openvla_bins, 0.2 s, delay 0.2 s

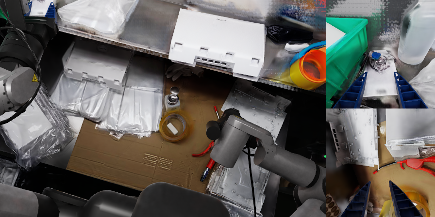R 214 48 955, 18 -9 98, -43 89 16, 37. L -336 -282 753, 3 -83 55, 100 3 -1, 51. Camera 1062, 0 -27 -96

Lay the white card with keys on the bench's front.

128 128 128 128 128 128 95 130 139 116 127 130 136 23
